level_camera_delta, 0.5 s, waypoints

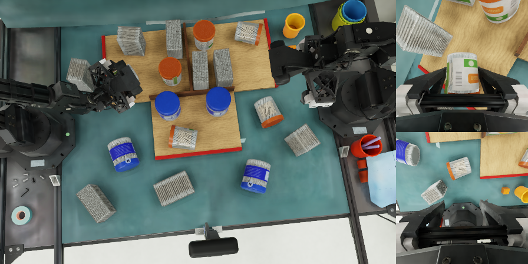R 244 701 268, -7 100 0, -8 0 100, 66. L -233 882 361, 24 74 63, 50 47 -73, 59. Camera 930, -1 98 21, 100 1 0

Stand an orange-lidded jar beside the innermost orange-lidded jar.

R500500500500500500501 L499474500503504503478
